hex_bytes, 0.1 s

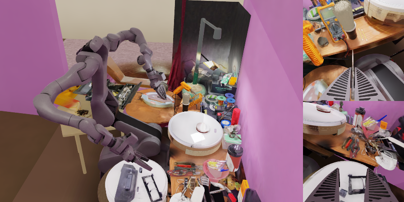R -19 1112 1014, 75 67 0, 21 -23 -95, 77. L 99 1129 1697, 45 88 -17, -52 10 -85, 8. Camera 1370, 0 56 83, 100 0 0

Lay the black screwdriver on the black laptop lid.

7848CE7DD8D27BC80A5929AE87D7EF7CB8428A9FFF
